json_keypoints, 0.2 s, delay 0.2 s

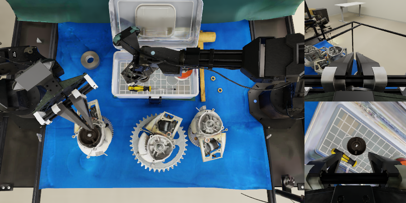R 102 48 81, 16 10 -98, 56 -83 0, 62. L -111 166 300, -76 -63 -16, -64 77 0, 0. Camera -156 9 784, 21 0 -98, 0 -100 0
{"right": {"points": [82.8, 35.7, 198.3, 78.9, 82.1, 80.4, 125.0, 14.4, 80.7]}, "left": {"points": [-19.3, 242.0, 318.8, -116.9, 174.1, 299.8, -104.1, 158.7, 299.8]}}

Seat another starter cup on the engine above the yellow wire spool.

{"right": {"points": [87.6, 35.2, 185.1, 85.3, 81.6, 67.0, 132.1, 13.3, 68.3]}, "left": {"points": [-22.4, 242.8, 320.9, -121.4, 176.6, 303.6, -109.0, 161.0, 303.7]}}
